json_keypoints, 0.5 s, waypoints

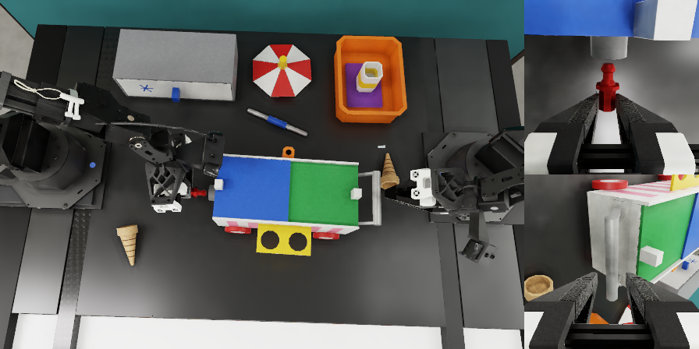R -80 -234 138, 2 71 -71, 3 71 71, 30. L -64 163 59, -26 -22 -94, -97 2 26, 15. Camera -219 13 791, 26 0 -97, 3 -100 1
{"right": {"points": [-82.4, -319.2, 222.3, -80.5, -251.8, 119.9, -79.1, -216.6, 155.3]}, "left": {"points": [-33.3, 190.3, 171.8, -80.7, 163.7, 63.4, -47.3, 163.1, 54.4]}}

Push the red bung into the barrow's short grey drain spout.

{"right": {"points": [-82.4, -310.6, 214.3, -80.5, -242.6, 112.4, -79.3, -208.3, 147.0]}, "left": {"points": [-33.3, 189.4, 172.5, -73.5, 162.2, 62.3, -54.2, 161.9, 57.1]}}
